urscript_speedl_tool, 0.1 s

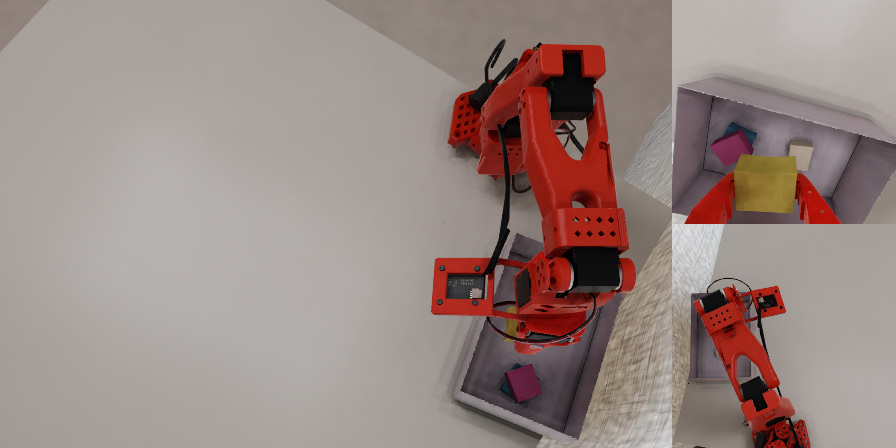R 166 667 123, -6 100 0, 16 1 99, 28. Camera 766, 0 95 31, 100 0 0

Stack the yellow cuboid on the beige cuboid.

speedl(in_tool([-0.158, 0.100, 0.075, -0.05, 0.06, -0.39]), a=5)
rq_move(217)
